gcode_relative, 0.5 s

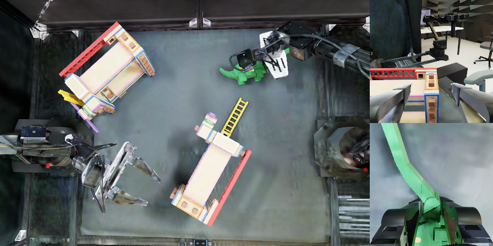R 269 -226 20, -10 -3 -99, -97 -23 11, 24. L -105 124 253, -49 -87 -9, -87 49 -1, 53. Camera -6 5 862, 10 6 -99, 0 -100 -6

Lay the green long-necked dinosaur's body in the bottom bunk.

T1 G91 G1 X-1.4 Y4.2 Z43.7 A0.8 B-0.4 C0.0 S0.0
T2 G91 G1 X21.6 Y-14.6 Z4.9 A1.4 B1.3 C5.4 S58.2
